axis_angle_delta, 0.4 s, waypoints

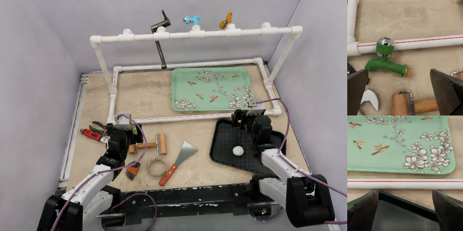R 332 -292 126, 96 2 -27, 2 -100 -2, 76. L 303 231 112, 93 -7 -36, -8 -100 -1, 90. Camera -155 42 971, 51 -2 -86, -7 -100 -2

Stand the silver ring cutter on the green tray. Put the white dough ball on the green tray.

right position: -11.9 0.4 -4.0; rotation: -0.08 0.99 0.08 33.6; gripper: 7.6
left position: -13.0 -9.2 -0.9; rotation: -0.03 0.64 0.77 24.1
